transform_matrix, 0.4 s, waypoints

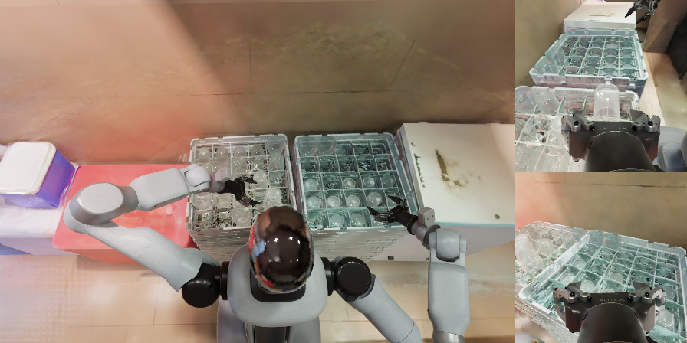R 299 -430 885, 74 34 -58, 42 -91 -1, 101. L 363 37 860, 9 -73 -68, -99 -11 -1, 89. Camera -115 50 1942, 47 -1 -88, -4 -100 -1
right matrix: 0.535 0.415 0.736 0.299 0.236 -0.910 0.341 -0.430 0.811 -0.009 -0.584 0.885; gripper: 0.101
left matrix: 0.068 -0.994 0.089 0.363 -0.673 -0.111 -0.731 0.037 0.736 -0.010 -0.676 0.860; gripper: 0.089

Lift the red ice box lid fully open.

left matrix: 0.165 -0.964 0.207 0.345 -0.686 -0.263 -0.678 0.177 0.709 -0.030 -0.705 0.847; gripper: 0.090
